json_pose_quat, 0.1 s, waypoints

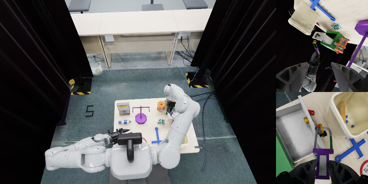R 408 -338 237, -25 -9 -96, -83 53 17, 21. L 251 23 223, 33 -92 -21, 79 39 -48, 41. Camera -155 -43 1414, 56 -1 -83, -5 -100 -2
{"right": {"position": [0.408, -0.338, 0.237], "rotation": [0.133, 0.484, -0.865, -0.022], "gripper": 0.021}, "left": {"position": [0.251, 0.023, 0.223], "rotation": [0.406, 0.272, 0.728, -0.481], "gripper": 0.041}}

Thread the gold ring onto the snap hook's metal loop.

{"right": {"position": [0.421, -0.369, 0.236], "rotation": [0.156, 0.574, -0.801, 0.068], "gripper": 0.000}, "left": {"position": [0.251, 0.023, 0.222], "rotation": [0.406, 0.268, 0.730, -0.480], "gripper": 0.042}}
